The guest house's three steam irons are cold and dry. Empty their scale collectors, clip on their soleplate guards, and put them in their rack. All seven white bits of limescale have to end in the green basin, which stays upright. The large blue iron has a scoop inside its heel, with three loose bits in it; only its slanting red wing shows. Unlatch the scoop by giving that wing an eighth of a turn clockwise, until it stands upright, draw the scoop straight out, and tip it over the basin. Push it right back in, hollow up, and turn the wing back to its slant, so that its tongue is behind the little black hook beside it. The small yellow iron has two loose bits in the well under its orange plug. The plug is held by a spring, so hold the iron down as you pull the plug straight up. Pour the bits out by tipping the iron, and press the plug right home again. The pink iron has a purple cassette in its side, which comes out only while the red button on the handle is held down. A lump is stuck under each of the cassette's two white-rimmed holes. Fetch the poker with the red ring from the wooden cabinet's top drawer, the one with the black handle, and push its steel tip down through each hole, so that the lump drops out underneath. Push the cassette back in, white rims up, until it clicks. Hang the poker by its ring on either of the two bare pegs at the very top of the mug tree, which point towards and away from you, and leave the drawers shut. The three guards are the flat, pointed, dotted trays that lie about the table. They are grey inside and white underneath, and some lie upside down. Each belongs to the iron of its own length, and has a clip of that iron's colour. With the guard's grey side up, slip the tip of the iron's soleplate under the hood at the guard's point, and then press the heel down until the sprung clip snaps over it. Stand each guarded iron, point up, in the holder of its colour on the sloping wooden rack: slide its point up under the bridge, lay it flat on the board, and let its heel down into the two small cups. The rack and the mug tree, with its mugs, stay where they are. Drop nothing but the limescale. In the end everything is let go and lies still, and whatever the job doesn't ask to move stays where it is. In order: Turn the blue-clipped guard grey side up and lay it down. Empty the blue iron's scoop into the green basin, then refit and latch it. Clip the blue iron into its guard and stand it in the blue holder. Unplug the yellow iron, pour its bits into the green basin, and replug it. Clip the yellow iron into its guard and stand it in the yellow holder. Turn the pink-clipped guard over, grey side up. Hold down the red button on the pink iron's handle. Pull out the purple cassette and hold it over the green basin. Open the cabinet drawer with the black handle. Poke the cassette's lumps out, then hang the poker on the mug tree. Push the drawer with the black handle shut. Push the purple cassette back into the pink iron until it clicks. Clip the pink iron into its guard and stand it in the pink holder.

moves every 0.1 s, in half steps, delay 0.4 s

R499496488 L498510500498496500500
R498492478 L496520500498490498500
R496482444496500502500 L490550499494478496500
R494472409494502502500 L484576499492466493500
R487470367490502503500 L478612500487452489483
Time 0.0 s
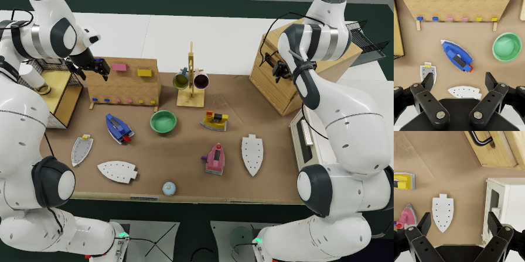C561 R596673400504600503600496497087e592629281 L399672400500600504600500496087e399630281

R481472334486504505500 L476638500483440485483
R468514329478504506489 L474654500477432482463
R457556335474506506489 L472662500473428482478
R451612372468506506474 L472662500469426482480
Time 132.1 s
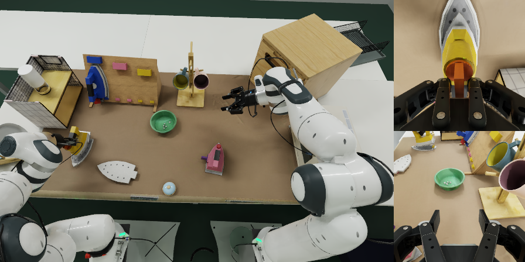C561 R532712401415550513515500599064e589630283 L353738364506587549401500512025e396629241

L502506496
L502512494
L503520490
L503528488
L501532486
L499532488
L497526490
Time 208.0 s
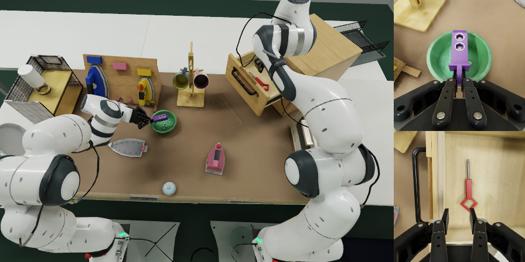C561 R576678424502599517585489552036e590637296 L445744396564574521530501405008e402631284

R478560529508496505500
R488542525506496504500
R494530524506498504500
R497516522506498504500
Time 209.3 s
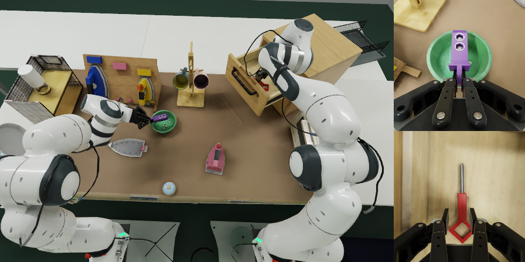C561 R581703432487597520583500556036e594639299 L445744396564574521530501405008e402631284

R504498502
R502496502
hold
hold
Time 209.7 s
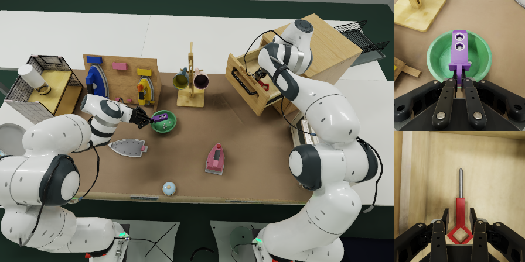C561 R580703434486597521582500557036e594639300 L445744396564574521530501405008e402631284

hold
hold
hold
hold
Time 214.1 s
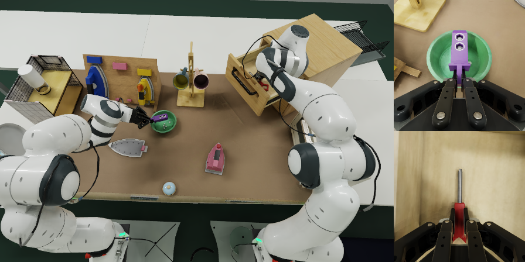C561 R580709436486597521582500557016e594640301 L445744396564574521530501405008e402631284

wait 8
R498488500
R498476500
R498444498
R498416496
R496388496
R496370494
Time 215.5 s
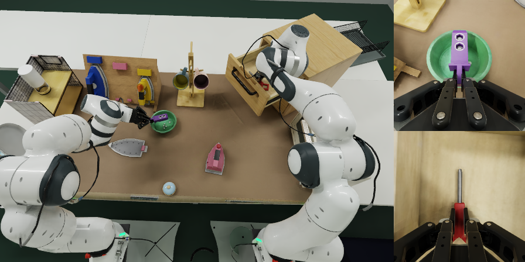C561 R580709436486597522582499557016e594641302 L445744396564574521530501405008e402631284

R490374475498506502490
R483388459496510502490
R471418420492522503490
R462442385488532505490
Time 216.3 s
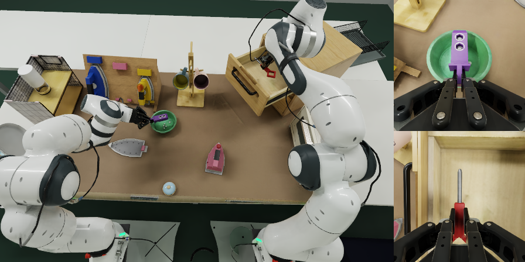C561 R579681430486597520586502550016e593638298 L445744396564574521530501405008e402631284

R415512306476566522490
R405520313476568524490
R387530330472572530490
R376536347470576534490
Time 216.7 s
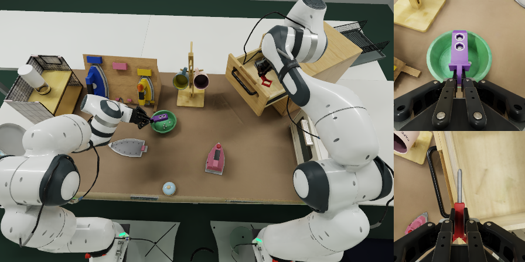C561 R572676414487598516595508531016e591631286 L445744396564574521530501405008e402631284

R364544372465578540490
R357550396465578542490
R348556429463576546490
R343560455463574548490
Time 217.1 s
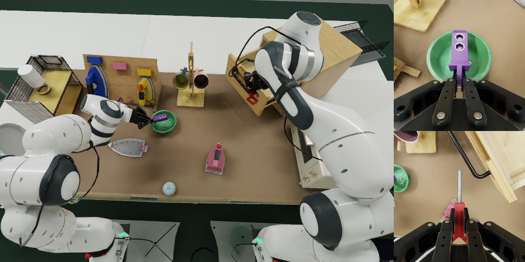C561 R555676387478597508597522491016e588625265 L445744396564574521530501405008e402631284

R341564481459570549490
R344566499456566551490
R344568521454560551490
R345570538454556553490
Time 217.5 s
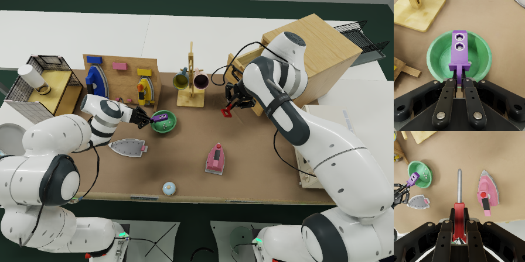C561 R532681373460592500580535451016e587625257 L445744396564574521530501405008e402631284

R348572554452550551490
R351572562452546551490
R354570576453540549490
R356566588453534549490
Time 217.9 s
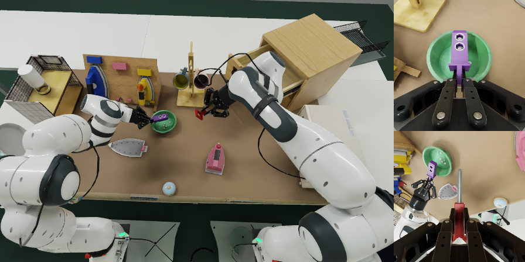C561 R507689373437578497551538423016e585625261 L445744396564574521530501405008e402631284

R357562600453530549490
R356562608453528549490
R369564605457526543490
R379566598461524539490
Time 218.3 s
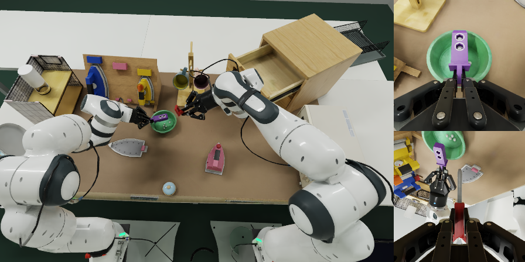C561 R484699379419558495526527407016e582629276 L445744396564574521530501405008e402631284

R415564574472520528490
R448560555483516517490
R475550536491512507490
R488538525498510504490
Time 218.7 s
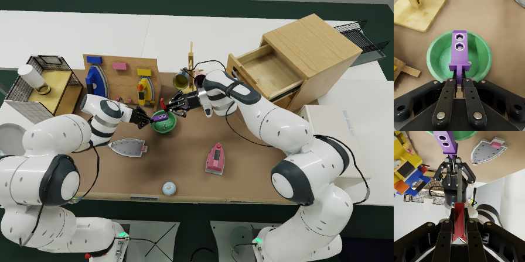C561 R464708391407536493511510401016e577639297 L445744396564574521530501405008e402631284

R495528518500510502490
R495524512500508500490
R497518508500508500490
R497514508500508500490
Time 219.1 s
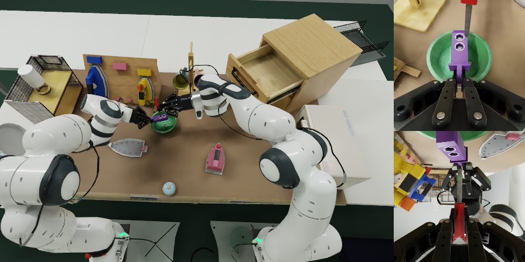C561 R456717397404527493507500400016e574649308 L445744396564574521530501405008e402631284

R498510506502508500490
R498510506502508500490
R498510506500508498490
R500510506500508498490
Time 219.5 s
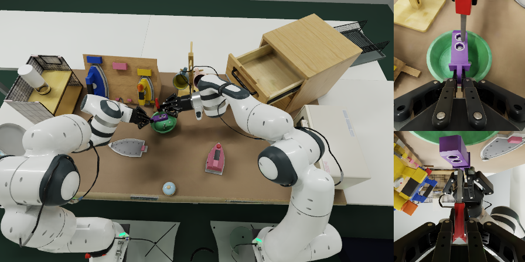C561 R456719398404526494506500400016e574651310 L445744396564574521530501405008e402631284

R500510504500506498490
R500508500
R502506498
R502504496
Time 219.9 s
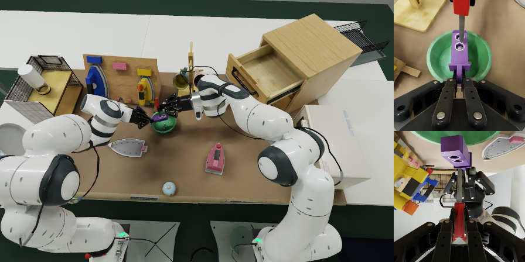C561 R455719399404526495506500400016e574651310 L445744396564574521530501405008e402631284

R504502496
R502500496
R502498496
R502496498
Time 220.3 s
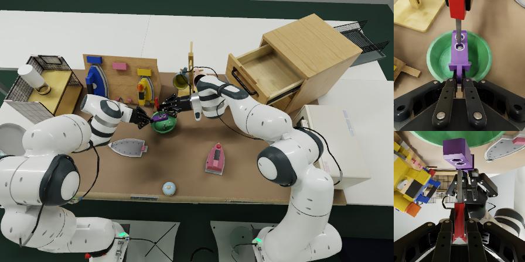C561 R455721399404526497503500400016e573651310 L445744396564574521530501405008e402631284

R502496498
R502496498
R502496498
R502496498
R502496498
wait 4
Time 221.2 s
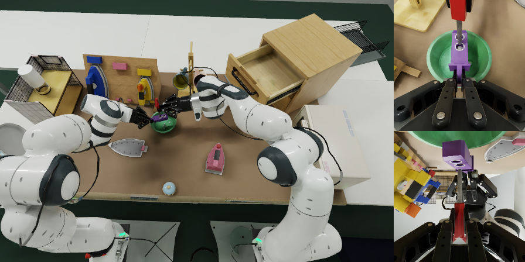C561 R455721399404526497503500400016e573651310 L445744396564574521530501405008e402631284

hold
hold
hold
R502504502
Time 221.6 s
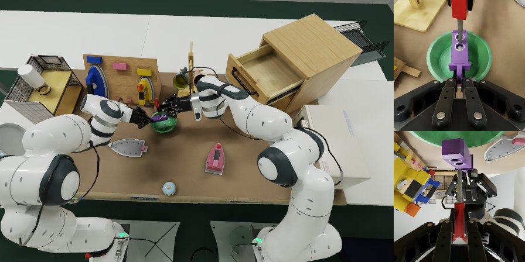C561 R455721399404527497503500400016e573651310 L445744396564574521530501405008e402631284

R500506502
R500508502
R498510502
R498508504
R498506504
R498506506
R498508506
R498510506
R498512504
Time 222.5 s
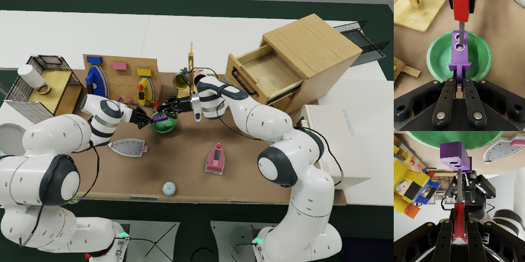C561 R455721399404527497503500400016e573651310 L445744396564574521530501405008e402631284

R498514504
R498514506
R496516506
R495518508
R495522508
R495528508
R495528508
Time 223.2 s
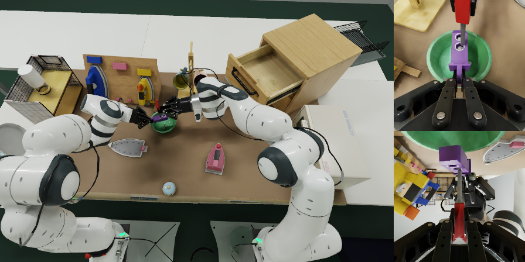C561 R456722398404527497503500400016e573651310 L445744396564574521530501405008e402631284

R496530506
R496534506 L500496502
R496532506 L498496502
R496532506 L498496502
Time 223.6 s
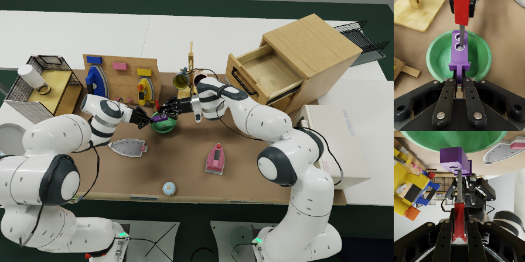C561 R456723398404527497503500400016e573651310 L445745396564574521530501404008e402631284

R496532506 L498496502
R496528506 L498496502
R496522506 L498496502
R494516506 L498496502
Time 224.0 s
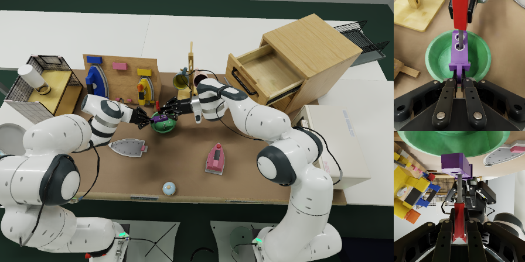C561 R456725398404527497503500400016e573652311 L446745395565574520529501404008e402631284

R494514506 L496496502
R494512506 L496498502
R494508506
R494502504
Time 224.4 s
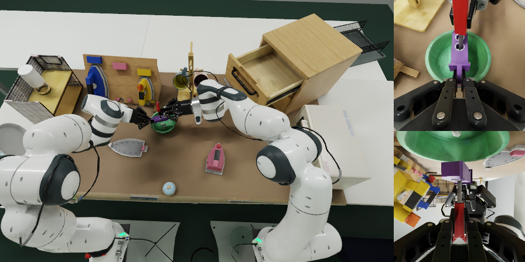C561 R456727398404527497503500400016e573653312 L446745395565574520529501404008e402631284

R496498504 L498504500
R496494502 L498504498
R498494500 L500504498
R498494500 L502504496
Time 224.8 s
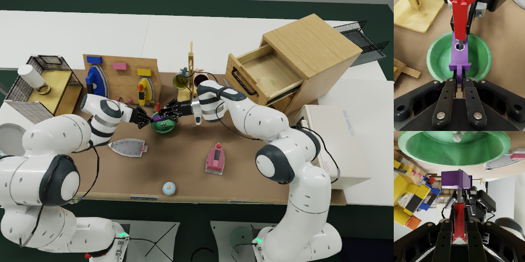C561 R456729399404527497503500400016e573654312 L445744396565574521529501404008e402631284

L502504496
L502504496
L502504496
L502504496
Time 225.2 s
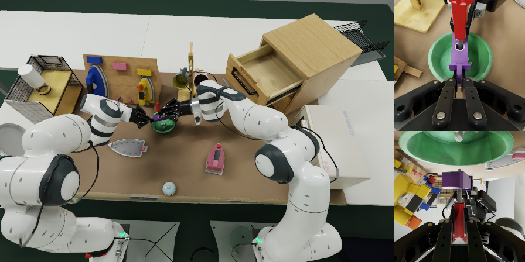C561 R455729399404526497503500400016e573654313 L445744396564574521530502405008e402631284

L502504496
L502504496
L502504496
L500504498
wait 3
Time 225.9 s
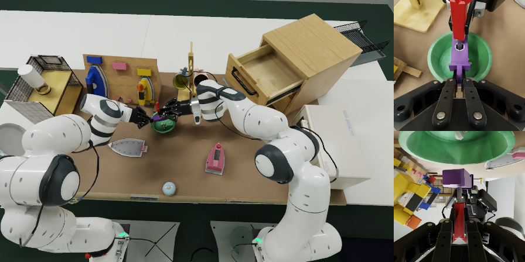C561 R455729399404526497503501400016e573654313 L445744396564574521530501405008e402631284

hold
R502488498
R502478498
R502458498
R502442496
R508434499
R516436499
R526454502
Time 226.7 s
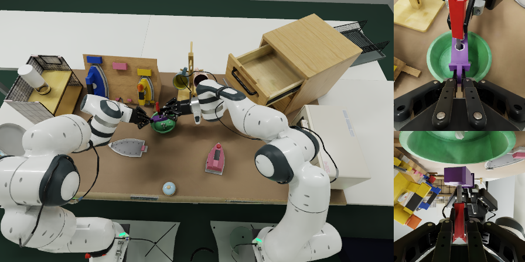C561 R455729399404526497503501400016e573654313 L445744396564574521530501405008e402631284

R534472502
R538486501
R532502496
R525510492
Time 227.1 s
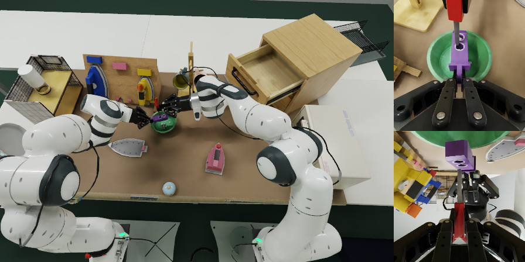C561 R455720400404527498503501400016e573651310 L445744396564574521530501405008e402631284

R517516489
R513512487
R511512489
R511514491
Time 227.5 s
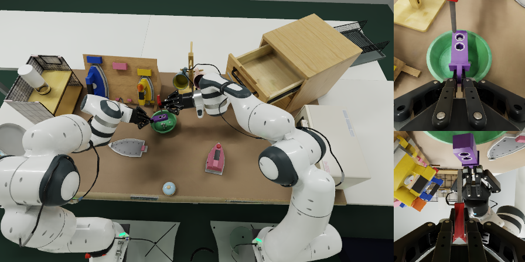C561 R458718402404526498503501400016e574650310 L445744396564574521530501405008e402631284

R511512493
R510510495
R508506497
R508504497
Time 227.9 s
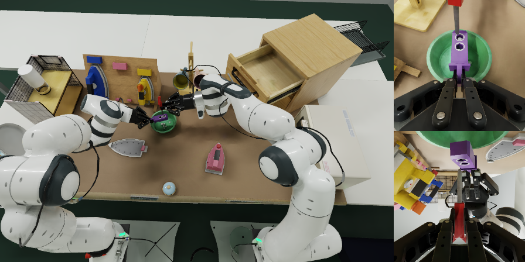C561 R459720401404527497503500400016e575650310 L445744396564574521530501405008e402631284

R506502496
R506500498
R502498498
hold
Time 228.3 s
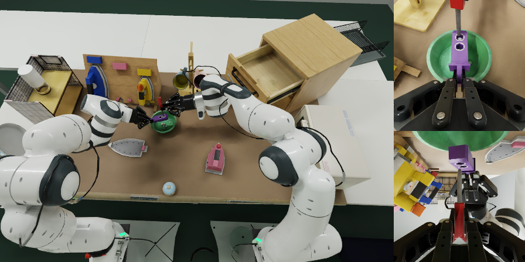C561 R459721401404527497503500400016e575650310 L445744396564574521530501405008e402631284

hold
R498496498
R498498500
hold
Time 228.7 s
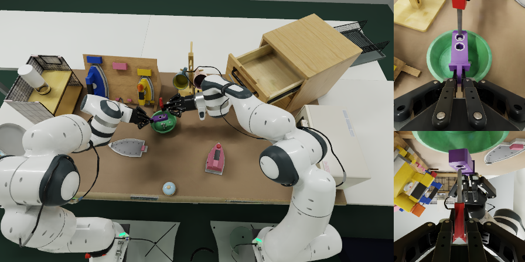C561 R460721401404527497503500400016e575650310 L445744396564574521530501405008e402631284

hold
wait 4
R500504500
R500508500
R500506500
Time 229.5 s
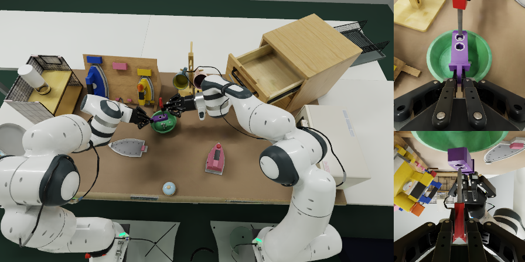C561 R460721400404526497503500400016e575650310 L445744396564574521530501405008e402631284

R500506502
R500506502
R500506502
R500508504
R500508504
R500508504
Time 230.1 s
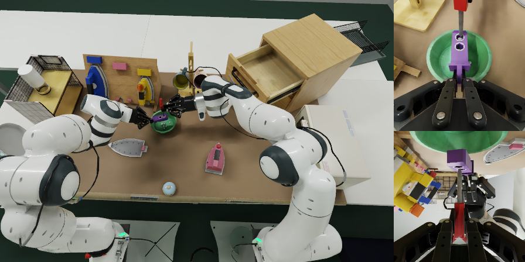C561 R460722400404526497503500400016e575650310 L445744396564574521530501405008e402631284

R500510504
R498512504
R498514506
R498518506
R498522506
R498528506
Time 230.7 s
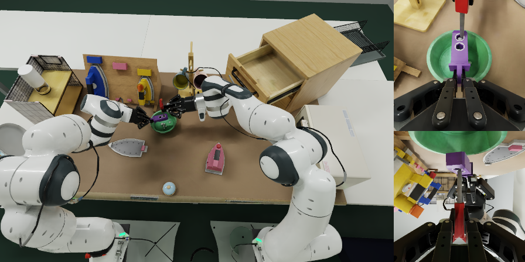C561 R460723400404526497504500400016e575650310 L445744396564574521530501405008e402631284

R498530506
R498526506
R498526506
R496528506 L500496502
